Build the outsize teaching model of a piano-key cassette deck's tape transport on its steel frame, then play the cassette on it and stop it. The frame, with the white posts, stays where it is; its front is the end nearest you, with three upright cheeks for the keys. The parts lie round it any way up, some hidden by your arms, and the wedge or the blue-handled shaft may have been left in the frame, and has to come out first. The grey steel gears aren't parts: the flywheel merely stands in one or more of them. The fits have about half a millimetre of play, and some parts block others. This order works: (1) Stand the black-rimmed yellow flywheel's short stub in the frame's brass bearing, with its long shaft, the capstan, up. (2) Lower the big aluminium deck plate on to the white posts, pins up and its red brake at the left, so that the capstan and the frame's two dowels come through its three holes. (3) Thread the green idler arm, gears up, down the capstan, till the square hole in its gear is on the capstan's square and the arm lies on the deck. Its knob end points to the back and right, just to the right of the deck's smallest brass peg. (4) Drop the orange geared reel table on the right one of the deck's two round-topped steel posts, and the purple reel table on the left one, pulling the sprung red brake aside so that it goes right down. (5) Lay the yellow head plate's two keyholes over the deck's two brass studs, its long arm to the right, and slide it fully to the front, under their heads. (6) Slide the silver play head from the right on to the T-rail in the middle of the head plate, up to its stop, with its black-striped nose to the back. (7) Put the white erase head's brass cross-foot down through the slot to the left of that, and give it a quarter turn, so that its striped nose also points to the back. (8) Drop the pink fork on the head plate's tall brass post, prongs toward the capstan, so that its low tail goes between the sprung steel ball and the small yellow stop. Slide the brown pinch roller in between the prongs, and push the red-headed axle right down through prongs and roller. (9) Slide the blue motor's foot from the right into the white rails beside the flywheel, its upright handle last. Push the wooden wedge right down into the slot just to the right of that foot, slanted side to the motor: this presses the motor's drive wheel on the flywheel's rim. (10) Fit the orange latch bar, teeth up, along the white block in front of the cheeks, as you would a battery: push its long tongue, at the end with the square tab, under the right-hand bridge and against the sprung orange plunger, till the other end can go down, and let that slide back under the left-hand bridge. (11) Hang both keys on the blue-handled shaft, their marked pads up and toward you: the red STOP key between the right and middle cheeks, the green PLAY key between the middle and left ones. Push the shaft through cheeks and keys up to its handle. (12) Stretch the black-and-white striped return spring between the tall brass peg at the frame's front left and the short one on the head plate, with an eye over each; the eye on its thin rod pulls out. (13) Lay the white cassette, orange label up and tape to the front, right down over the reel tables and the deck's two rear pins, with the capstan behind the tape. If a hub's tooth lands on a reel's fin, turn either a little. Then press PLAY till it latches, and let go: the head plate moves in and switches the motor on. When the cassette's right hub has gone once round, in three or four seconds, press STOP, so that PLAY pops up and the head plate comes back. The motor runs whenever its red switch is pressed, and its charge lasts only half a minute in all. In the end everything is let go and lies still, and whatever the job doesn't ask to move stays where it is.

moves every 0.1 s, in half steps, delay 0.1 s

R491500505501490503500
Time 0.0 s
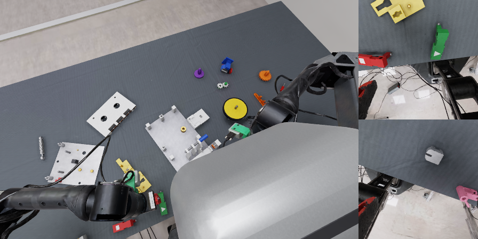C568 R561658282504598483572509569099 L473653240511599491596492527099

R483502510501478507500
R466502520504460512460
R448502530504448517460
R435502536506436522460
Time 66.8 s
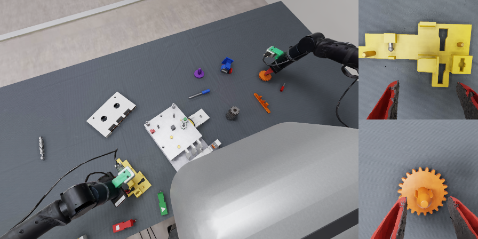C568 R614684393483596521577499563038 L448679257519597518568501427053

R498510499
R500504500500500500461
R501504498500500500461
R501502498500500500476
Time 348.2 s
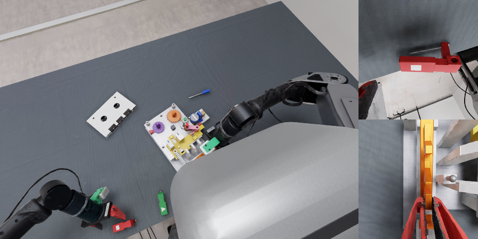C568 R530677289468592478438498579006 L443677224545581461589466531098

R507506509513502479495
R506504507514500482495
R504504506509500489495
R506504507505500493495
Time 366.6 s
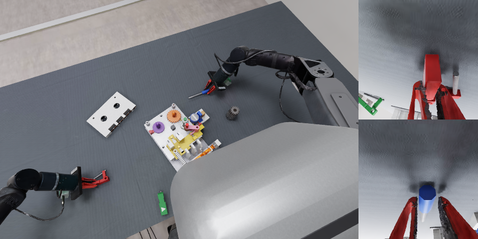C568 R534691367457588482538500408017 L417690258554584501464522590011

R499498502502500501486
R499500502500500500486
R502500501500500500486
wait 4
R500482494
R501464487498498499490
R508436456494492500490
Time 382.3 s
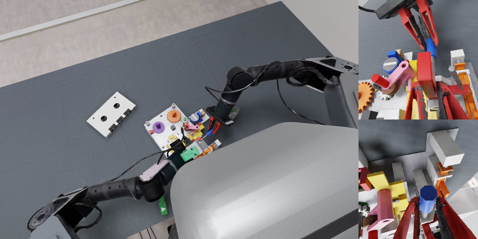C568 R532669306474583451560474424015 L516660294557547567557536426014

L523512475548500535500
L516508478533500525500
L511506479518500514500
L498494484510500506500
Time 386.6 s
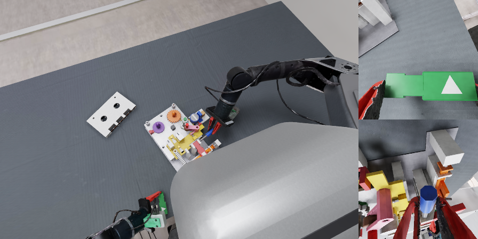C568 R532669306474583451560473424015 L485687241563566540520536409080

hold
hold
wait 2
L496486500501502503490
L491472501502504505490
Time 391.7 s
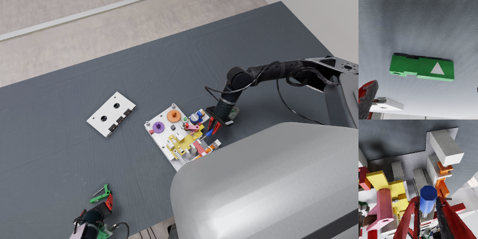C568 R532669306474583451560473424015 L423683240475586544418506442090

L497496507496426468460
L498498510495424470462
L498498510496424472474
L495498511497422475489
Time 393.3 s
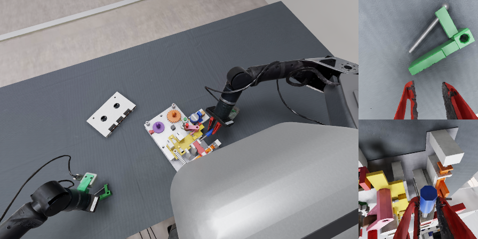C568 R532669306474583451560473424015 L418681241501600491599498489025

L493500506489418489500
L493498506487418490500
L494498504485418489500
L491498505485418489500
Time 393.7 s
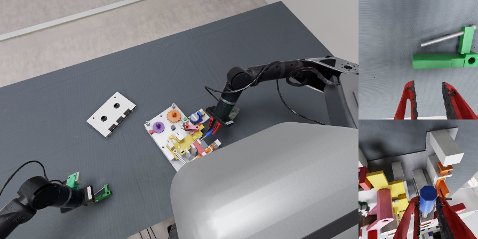C568 R532669306474583451560473424015 L417681241515598487588493547025

L491498505483418489500
L492498503483418489500
L488498502481418488500
L488498497478418486500
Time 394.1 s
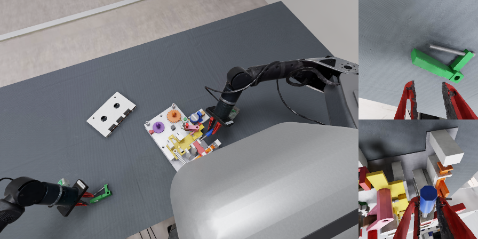C568 R532669306474583451560473424015 L417680243531594489546495589025

L488500497476418484500
L490500498475420483500
L488502497475428483500
L492502499478436484500
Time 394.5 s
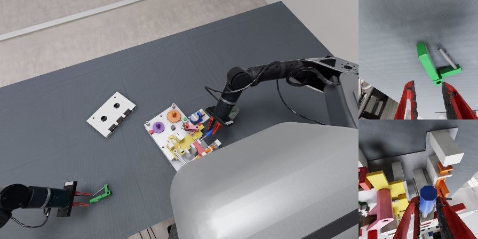C568 R532669306474583451560473424015 L416680243546589496491509599025

L494502498483454489500
L493500495489470491500
L495502496495484496500
L497502497498492499500
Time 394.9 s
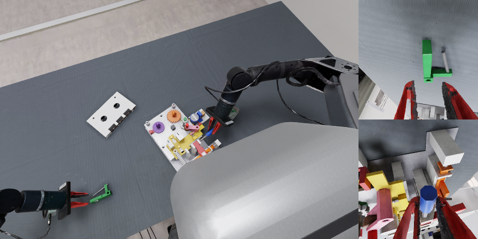C568 R532669306474583451560473424015 L415680244553585501466520592025

L500502496
L499502497
L497502497
L500502496
hold
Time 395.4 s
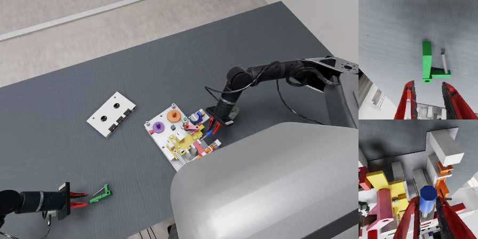C568 R532669306474583451560473424015 L415680243553585502464520591025

hold
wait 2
L512518503500496500492
L524536504502494501492
L532544502500498500495
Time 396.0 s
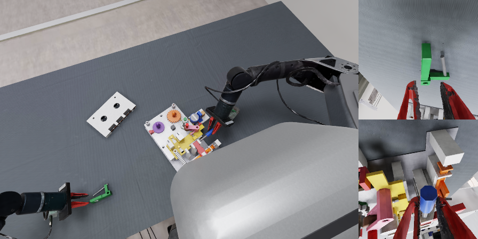C568 R532669306474583451560473424015 L415682244553585504460520589020

L532542502
L527534507
L522526505
L514512504
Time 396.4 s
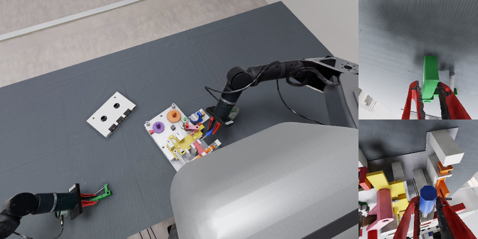C568 R532669306474583451560473424015 L420689243553585505459521589017

L507504503
L505502504502500501483
L505502504502500501483
L504500502500502500490
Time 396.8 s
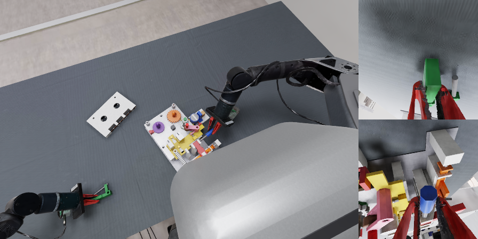C568 R532669306474583451560473424015 L421690244553585505459520589011

L502502501500502500490
L502500501500502500490
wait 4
L504486502502504501490
L505472504502506501490
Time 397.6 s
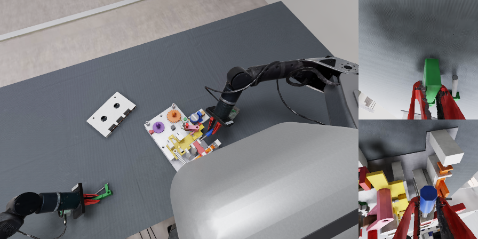C568 R532669306474583451560473424015 L421690244553585504460520589011

L526462515512522503490
L542462524520538508490
L567454532532558511490
L579448539538570512490
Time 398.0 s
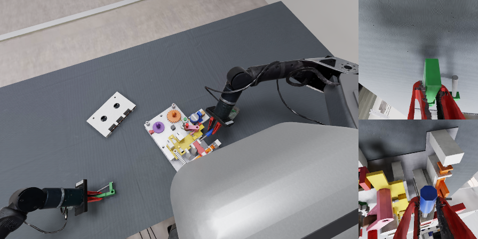C568 R532669306474583451560473424015 L427684247549587502478510597011

L591448547541576511490
L591454547543576511490
L593458547545576512490
L592460545545574512490
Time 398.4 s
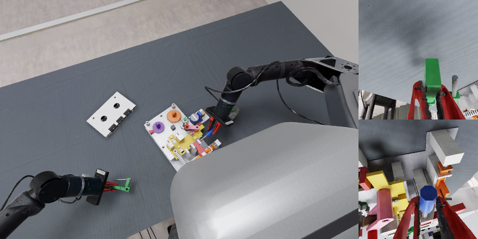C568 R532669306474583451560473424015 L443675256542591504530482594011

L594460546547574513490
L594458544547574513490
L594458544547572511490
L594458546550572510490
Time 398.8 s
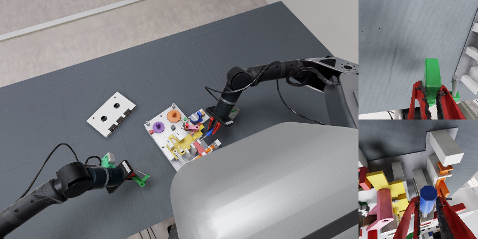C568 R532669306474583451560473424015 L461668265537592513573462557011

L594458544552570511490
L597458543554570512490
L597458543554568512490
L597458543554566512490
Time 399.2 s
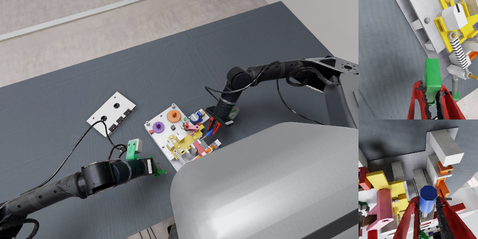C568 R532669306474583451560473424015 L478660275539588529591460499011

L597458543558566511490
L598458541559564509490
L597464538557560509490
L595470537557556509490
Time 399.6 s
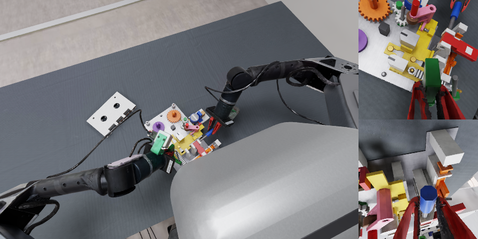C568 R532669306474583451560473424015 L496652285547576544582481446011

L581488529548546505490
L564502523538536503490
L533520514519518501490
L516528504506506500490
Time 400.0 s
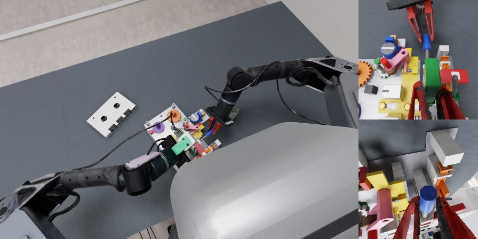C568 R532669306474583451560473424015 L510650290559563550561506421011

L502520501
L500508500
hold
hold
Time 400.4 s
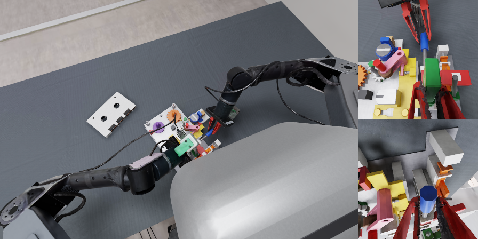C568 R532669306474583451560473424015 L512653290559563550560507420011

L497504501
L497508503
L497510503
L497512501501498498490
L499510502
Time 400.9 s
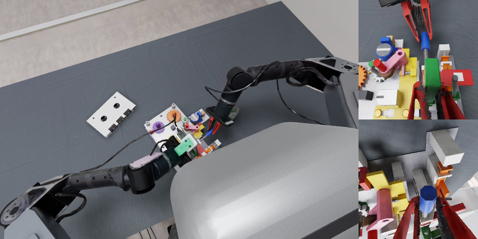C568 R532669306474583451560473424015 L512654290560562551560508420011

L501508503
L502504505
L502504505
L499504502503500497490
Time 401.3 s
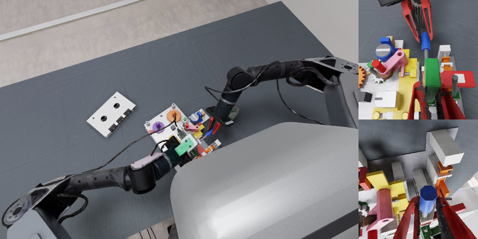C568 R532669306474583451560473424015 L512655291560562551560507421011

L498504499506500492490
L496506498507500488490
L497506497506500490490
L497510497506500492490
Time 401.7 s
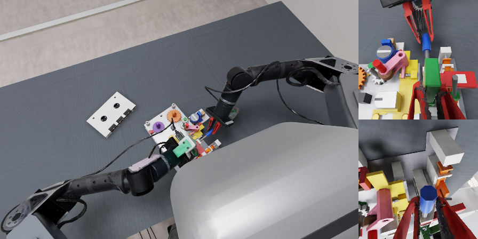C568 R532669306474583451560473424015 L512655291562557553561507421011

L497514497506500492490
L497516497505500493490
L495516496505500493490
L496510498
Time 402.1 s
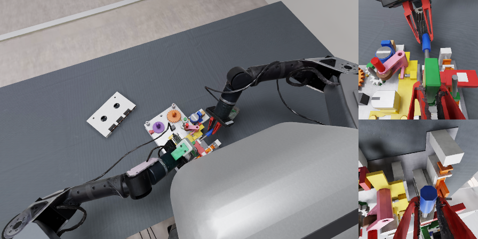C568 R532669306474583451560473424015 L511657290565552556561508421011

L496506498
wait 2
R500498500
R500496500
hold
R499496497
R496498494
R496498494
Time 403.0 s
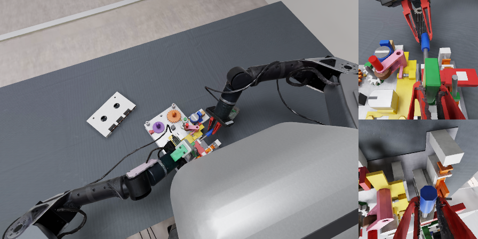C568 R532669305474583451559473424015 L511658290566550556561507421011

R496498494
R496498494
R494498493
R492498492
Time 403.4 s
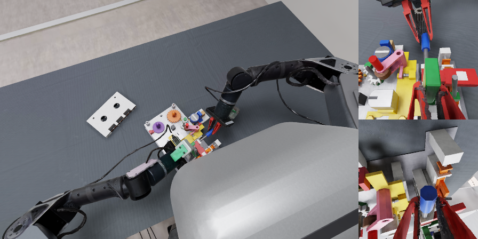C568 R532669305474583451559473424015 L511658290566550556561507421011

R493498491
R493498491
R492498492
R492498492
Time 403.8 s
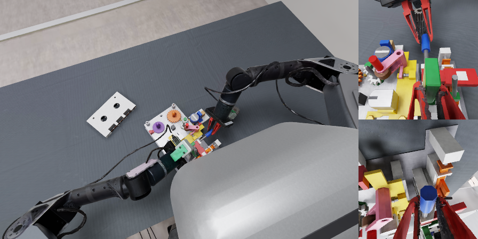C568 R532669305474583451559473424015 L511658290566550556561507421011

R493498491
R493498491
R491498490
R493498491
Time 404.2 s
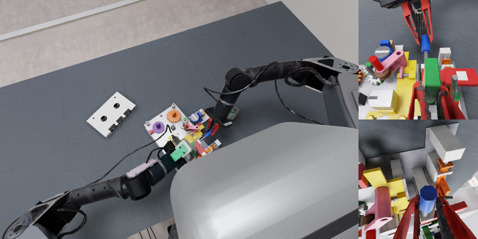C568 R531669304474583451559473424015 L511658290566550556561507421011

R492498492
R492498492
R492498492
R493498491
R492498492
R494498493
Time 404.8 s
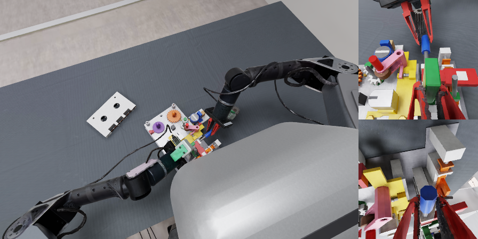C568 R531669304475583451559473424015 L511658290566550556561507421011

R494498493
R498498495
R499498497
hold
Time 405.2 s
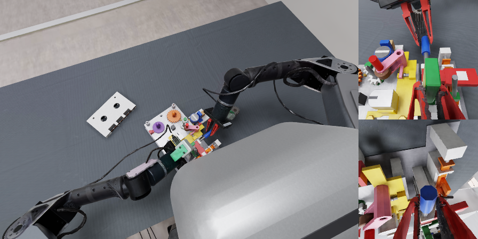C568 R530669304475583451559473424015 L511658290566550556561507421011

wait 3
R500498500 L500500500500500500514
R502498501
R500500500
R501500498 L502500501500500500495
R499500497 L502500501500500500495
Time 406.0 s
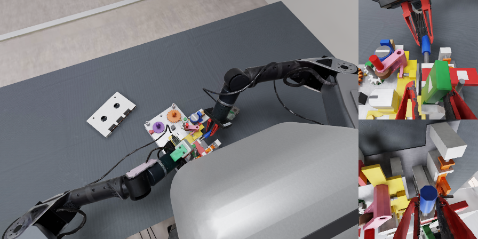C568 R530669304475583451559473424015 L511659290566550556561507421022

R497500497 L502500501500502500495
R495500496 L502500501500502500495
R495498496
R493498495
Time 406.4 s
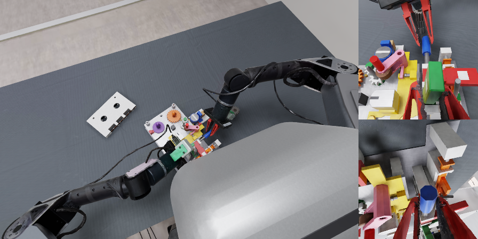C568 R530669304475583451559473424015 L511658290566550556561508421015

R492500492
R490500492
R489498491
R489498491
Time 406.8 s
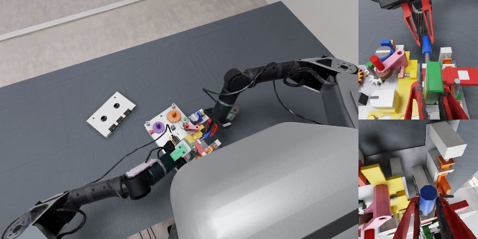C568 R530669304475583451559473424015 L511659290566550556561508421014

R490498492
R489498491
R489498491
R487498490
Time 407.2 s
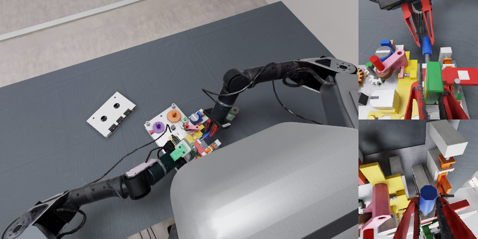C568 R530669303475583451559473424015 L511659290566550556561508421014

R487498490
R485498489
R487498490
R488498488
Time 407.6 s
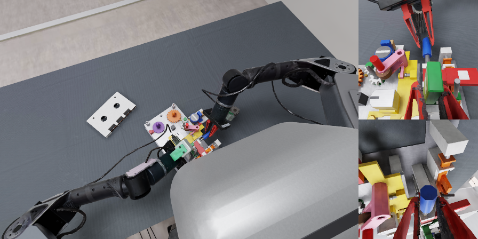C568 R529669303475584451558473424015 L511659290566550556561508421014

R486498488
R485498489
R485498489
R485498489
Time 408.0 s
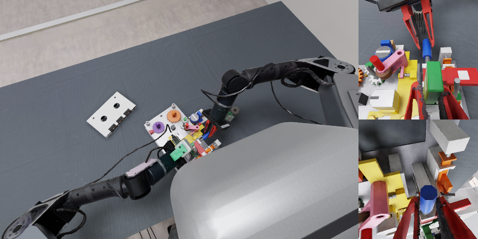C568 R528669302475584451559473424015 L511659290566550556561508421014

R487496490
R487496490
R485498489
R486498488
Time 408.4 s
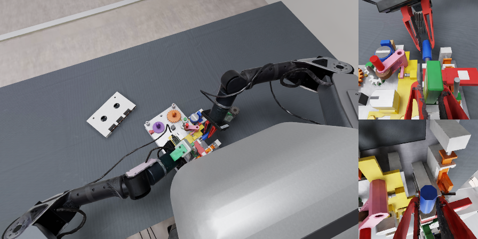C568 R528669302475584451558473424015 L511659290566550556561508421014

R484496487
R483496489
R485496489
R486496488
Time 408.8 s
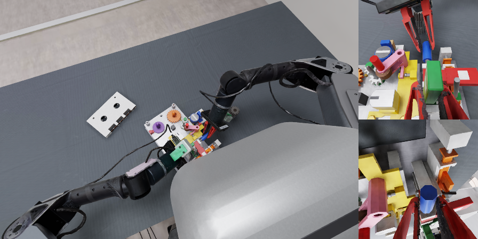C568 R527669301475584451558473424015 L511659290566550556561508421014

R486496488
R486498488
R484498487
R482496486
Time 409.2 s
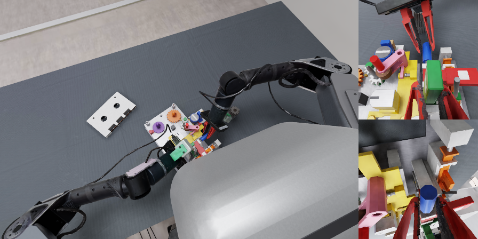C568 R526669301475584451558473423015 L511659290566550556561508421014

R487498490
R498500495
hold
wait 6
R499500497500498500514
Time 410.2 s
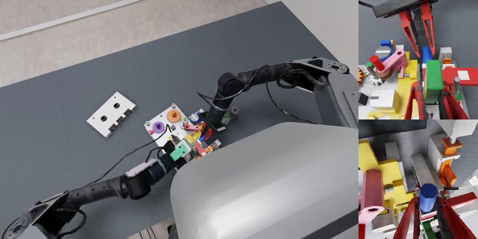C568 R525669299474583451559473424015 L511659290566550556561508421014

R499500497500498500512
R504504506503500499507
R508508516
R508506516
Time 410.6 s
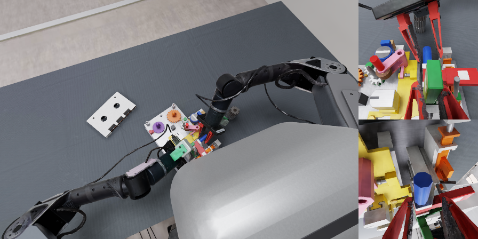C568 R523668297474582449561472425026 L511659290566550556561508421014

R505504513
R504504510
R503504508
R502502505
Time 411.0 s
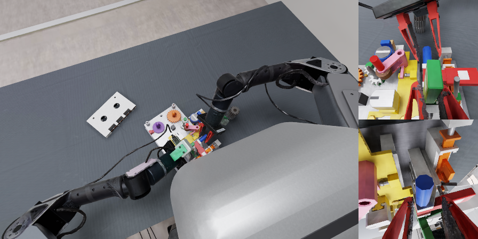C568 R524668298474582450560473425026 L511659290566550556561508421014

hold
hold
hold
R513498510 L502500496508500506500
R525496519 L505500493520500510500
